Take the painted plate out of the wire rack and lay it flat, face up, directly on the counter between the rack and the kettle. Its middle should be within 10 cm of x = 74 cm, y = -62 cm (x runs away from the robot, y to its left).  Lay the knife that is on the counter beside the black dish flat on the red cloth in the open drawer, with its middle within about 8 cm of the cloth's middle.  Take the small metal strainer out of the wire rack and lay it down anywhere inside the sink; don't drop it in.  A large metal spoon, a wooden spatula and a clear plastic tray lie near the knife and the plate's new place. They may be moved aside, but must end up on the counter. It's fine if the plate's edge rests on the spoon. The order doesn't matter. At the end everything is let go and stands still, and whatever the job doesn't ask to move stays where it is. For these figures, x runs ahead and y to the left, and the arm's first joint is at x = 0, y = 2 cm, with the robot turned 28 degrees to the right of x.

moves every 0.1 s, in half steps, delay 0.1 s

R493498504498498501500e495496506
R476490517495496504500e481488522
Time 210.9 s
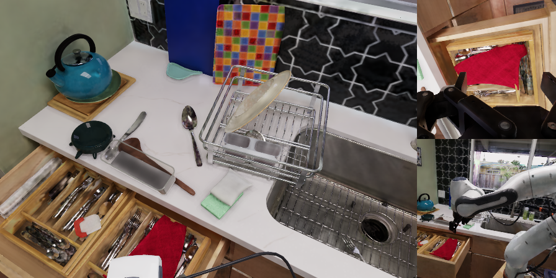C548 R481651283505595532434527430089e572571189

R450478542488490510500e460476547
R418462576482484516500e434462582
R395454620477480521500e408454619
R384452667474480524500e385454654
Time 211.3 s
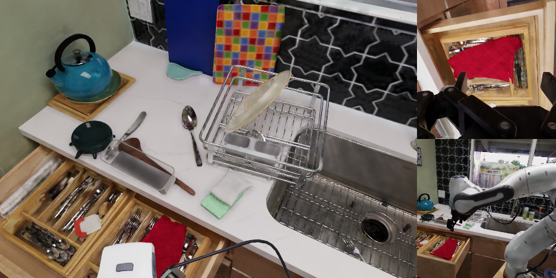C548 R475648287499596529436522426089e569570194

R383462713474480526500e371462686
R391476755479480529500e364480711
R419490701485486521500e394492666
R435504719491486519500e401512675
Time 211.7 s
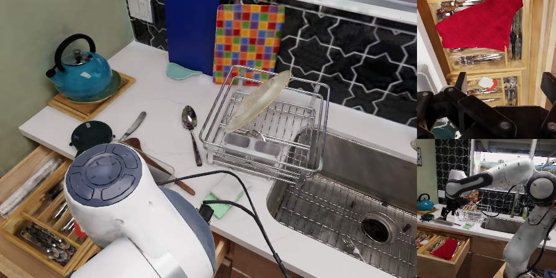C548 R462642314484597519441506419089e555565213

R450514735496486522500e410530678
R470520767501486525500e414550690
R479518708503490516500e432544647
R495532710506490513500e441558646
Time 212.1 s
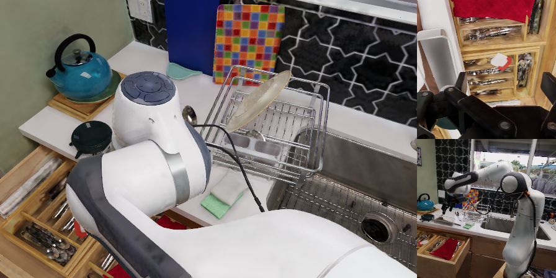C548 R458645345473595515445498416089e544567236

R502538701508490514500e451566639
R512538699512490513500e457572631
R521538679512492511500e465570616
R516528635510494507500e474558589
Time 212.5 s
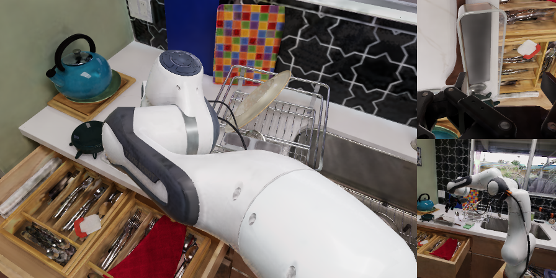C548 R463653375468593518448499415089e537575255

R500512585506496507500e483540557
R489494547506496505500
R484484525503496503500
R488482516
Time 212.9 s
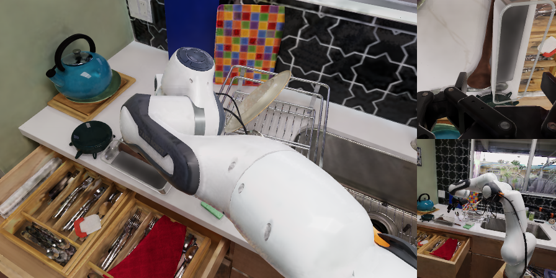C548 R464656384466592520449500414089e534580263

R491486511
R492492509
R493496506
R497498503
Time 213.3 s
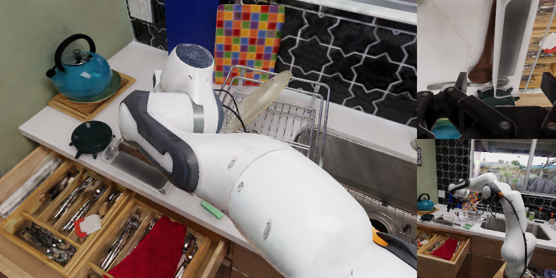C548 R463655386465592521449500414089e534580263

hold
hold
hold
hold
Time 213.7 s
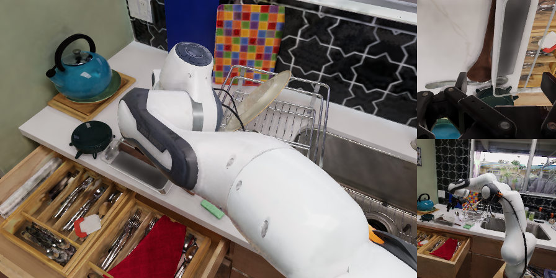C548 R462655386465592520450500413089e534581264

R504500501
hold
hold
hold
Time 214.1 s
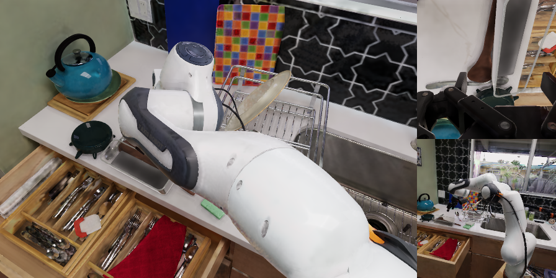C548 R463655386465592520450500413089e534581264

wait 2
R494514502500500500460
R488526503500500500460
R478552511501502502460
R465572516502502501464
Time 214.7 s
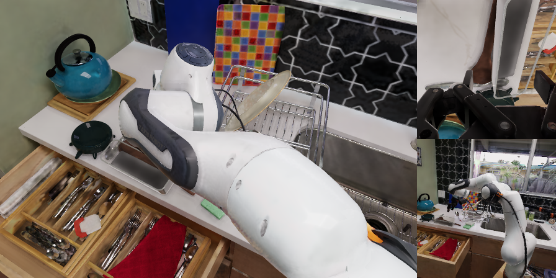C548 R463656386465592519450499413071e533582265

R464572519504502501473
R461574522504502501483
R459572524504502501493
R462562526
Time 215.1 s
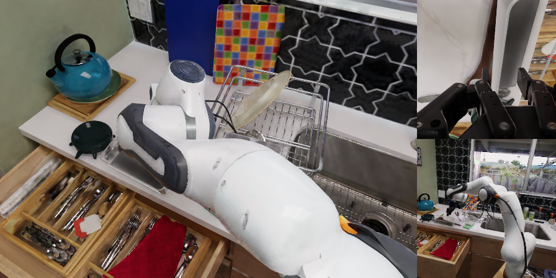C548 R459667387466592518450499413039e531585268

R464556525
R469540522505502503500
R474526518505502503500
R479512514506502505460
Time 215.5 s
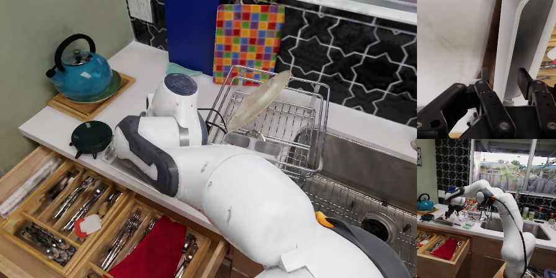C548 R456676389466592518450499413040e528590272

R484502511506502505460
R486498508503502503463
R488496508503502503473
R488496508503502503483
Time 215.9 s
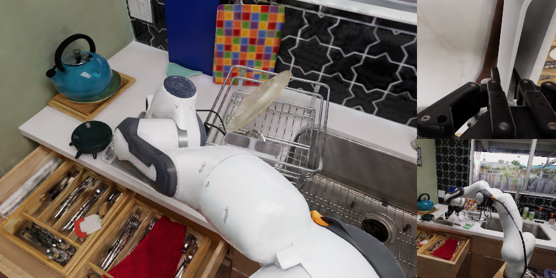C548 R455677390466592519450499413013e528591272

R489498505503502503492
R491498505
R493498504
R497498503
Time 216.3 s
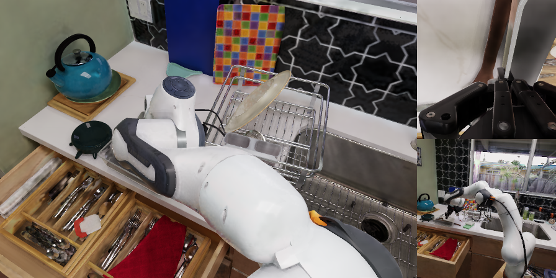C548 R454677391465592520450500413004e527591273

hold
hold
hold
hold
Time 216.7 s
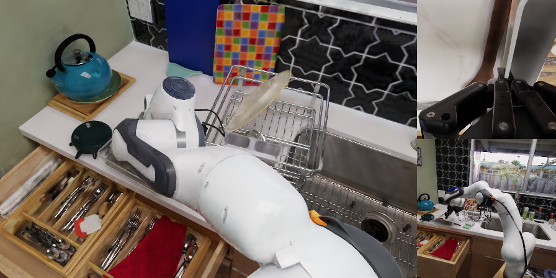C548 R453677391465591520450500414004e527591273

R503488497
R507474496
R512440492
R521410486
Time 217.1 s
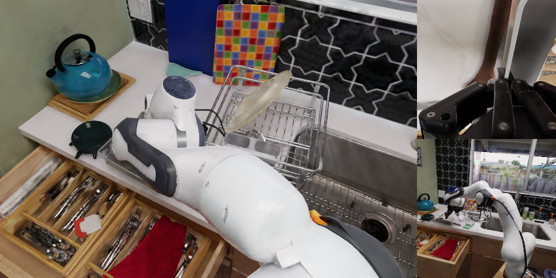C548 R454676391464591521449500414004e528591273

R524406481
R524416474
R522446477496498495496
R519474478496498495496
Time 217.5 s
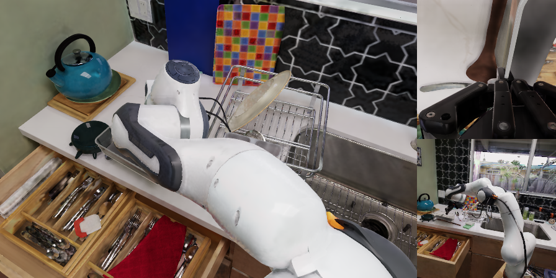C548 R455664391463590522449500414004e530588270

R516492483496498493496
R516500483496498493496
R516500485496498493496
R514498485496498495496
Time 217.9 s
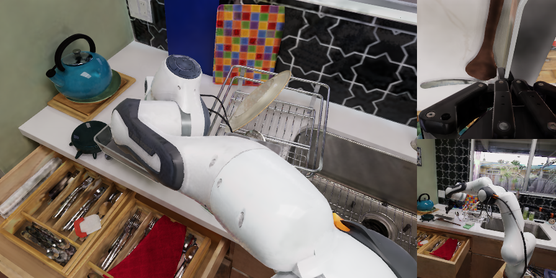C548 R455662391463590522449500414004e530587269

R513496488
R512494492
R510496493
R507498494
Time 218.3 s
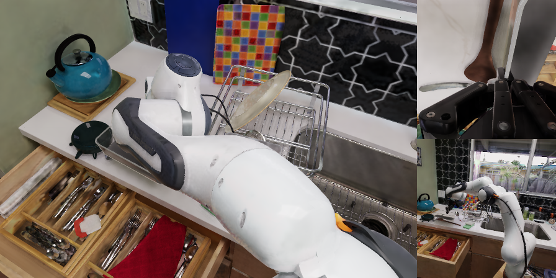C548 R456662390464591520450499414004e530586269

R503502495
R501504496
R499504498
hold
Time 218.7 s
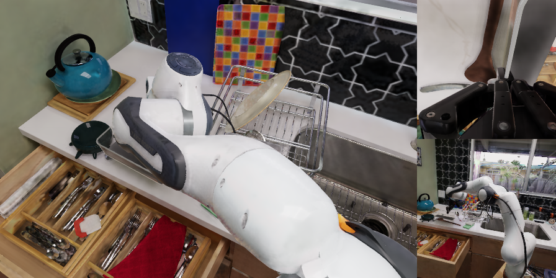C548 R457662389465591520450499414004e531586268

hold
hold
R496498501
hold
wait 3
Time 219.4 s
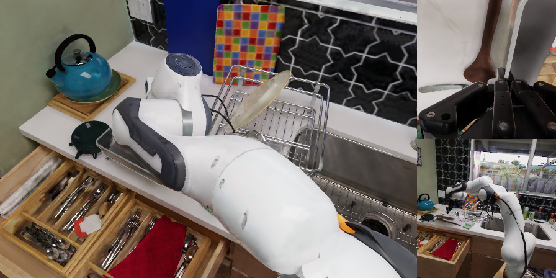C548 R457662389465591520450499414004e531585268

hold
R513500496
R526500490
R551500475
R572500462
R583498455
R589496449
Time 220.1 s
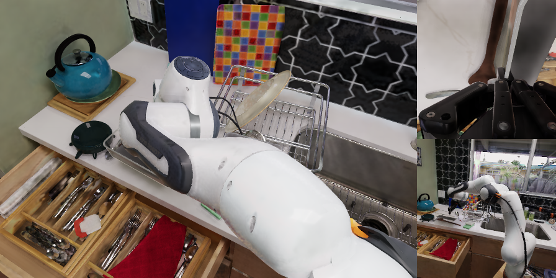C548 R464663387466592521448500415004e533582265

R590496445501494502496
R590496443501494502496
R565498452501494504496
R565498452501494504496
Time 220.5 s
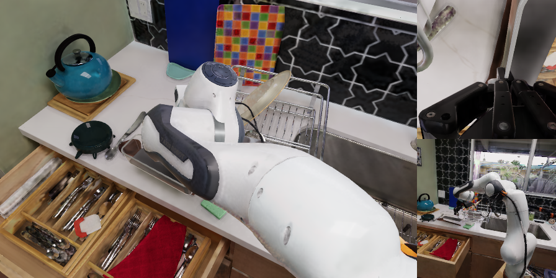C548 R477662381467592520448500415004e539576258

R568498453501494504496
R578498452501494504496
R562496461503494503496
R565496460504494505496
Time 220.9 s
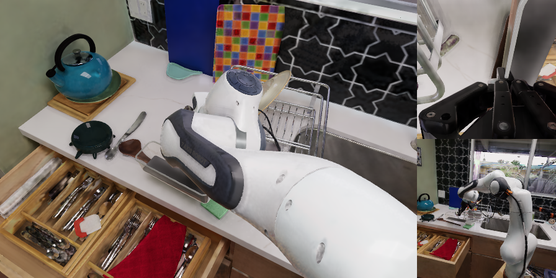C548 R488663375467592520449500414004e543572252

R567494458504494505496
R576496453503494503496
R562494463503494503496
R564494463503494503496
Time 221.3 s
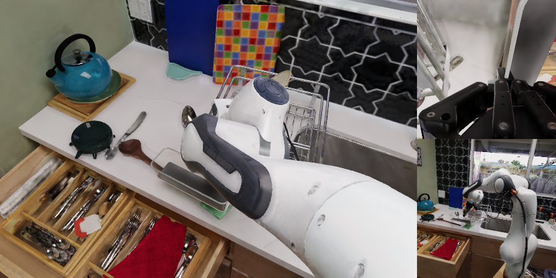C548 R498663369467592519449500414004e547569245

R565492460503494503496
R574494455501494504496
R558494464501494504496
R562492461502494506496
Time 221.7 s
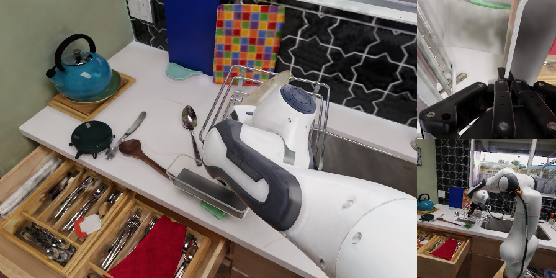C548 R511663364467592520449500414004e551567239

R563492459502494506496
R574492453501494504496
R557490460501494504496
R560488457501492504496
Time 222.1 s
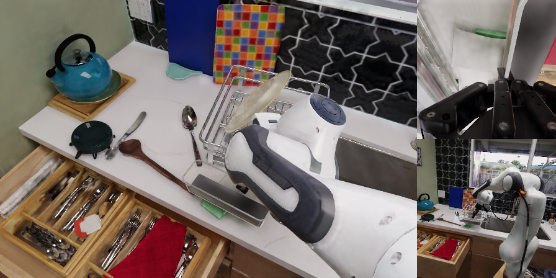C548 R520664359467592520449501414004e553565234

R562488457499492504496
R572490454499492504496
R558490462499494504496
R562490461501494504496
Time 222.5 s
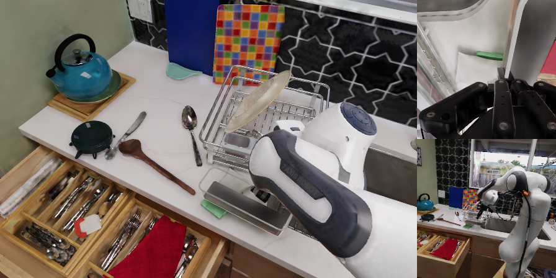C548 R530664354466592520450500414004e556565228

R563490459501492504496
R574490455501492504496
R558488464501492502496
R560500464501492502496
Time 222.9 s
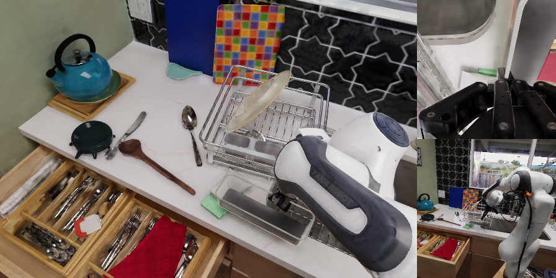C548 R542664348465592520450500414004e558564223

R562512463501492502496
R551514468500492500496
R545530474500492500496
R532544480502492499496
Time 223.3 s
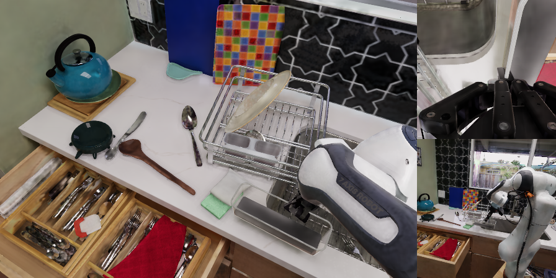C548 R550668343465592519450499413004e560564220

R522548489502494499496
R516548497504496501496
R510534507
R506522515504496501496
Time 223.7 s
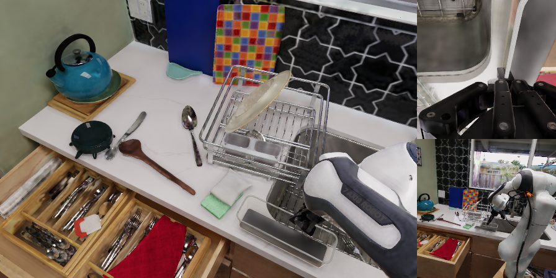C548 R552674340465592518451498413004e560564220

R505510517504496501496
R504502520504496501496
R502496520504496501536
R502494520504496501536
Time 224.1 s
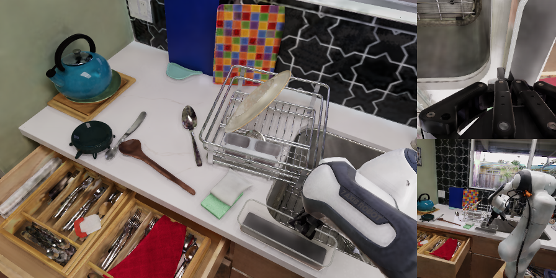C548 R553677339465592518452498413005e560564222

R502494520504496501534
R501494518504496501525
R501476518504498501516
R501462516502498501506
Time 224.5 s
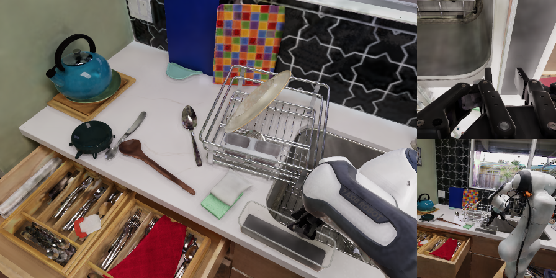C548 R553676340465592519452499412037e560564222

R491424511500498500525
R481392499498498501525
R456374479496500501523
R436370460496502499514
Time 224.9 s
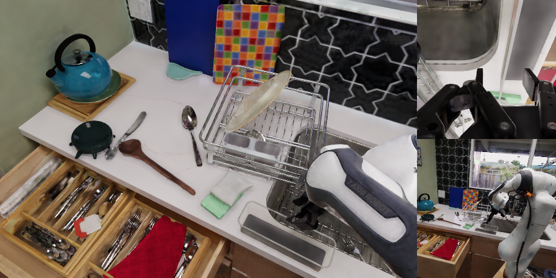C548 R551667343463591520454501411056e560564219

R417378443495502497505
R408386433495502497500
R410396433494502495500
R414404433494504495500
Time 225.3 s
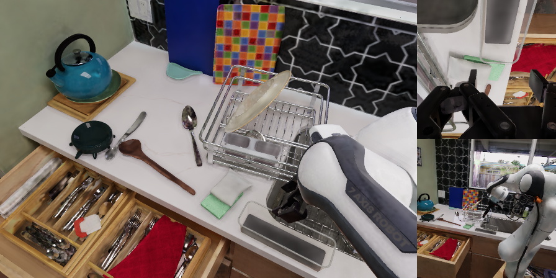C548 R536647337462590521454501411066e560565206

R436426446494504495500
R454446457494504495500
R479470471494504495500
R494488481494504495500
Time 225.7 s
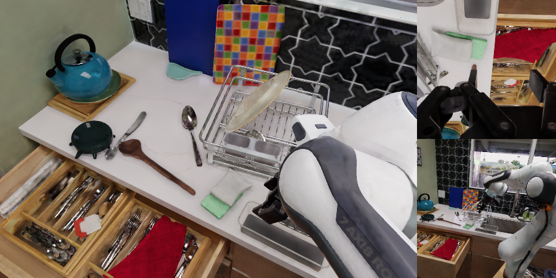C548 R527637332462590521454501411066e560567199

R502498485492504494500
R504502486492502494500
R505502488492502494500
R505500488494502493500
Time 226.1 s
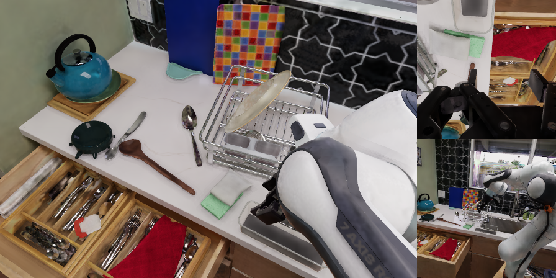C548 R526636331462590521454501411066e560567198

R504498493494502495500
R501498496
hold
hold
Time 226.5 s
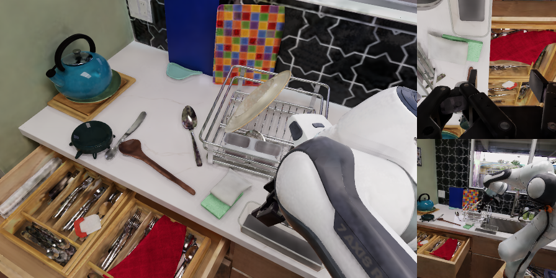C548 R527636330464591519453500412066e560567198

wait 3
R501502510503498497500e497498505
R501500531508490491500e497494524
R499500567517476478500e491488555
R491498613528458467500e485482592
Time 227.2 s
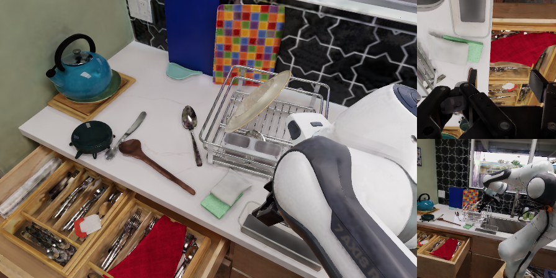C548 R527636331466592519455502411066e560567199

R476502659537440456500e477480630
R454506699543424446500e465484666
R425514730546408437500e452494693
R391522748549396432500e437512714
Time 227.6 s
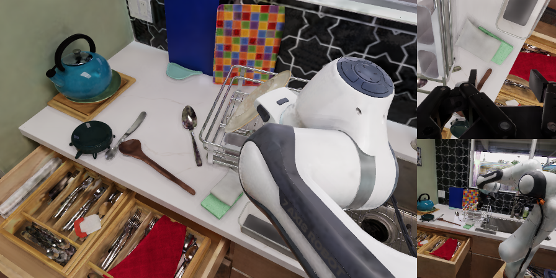C548 R525635350482594529484526405066e557565213

R407520690534422451500e448516665
R381528691535414448500e439534668
R351532696541400442500e428552669
R304542705549382434500e413576680
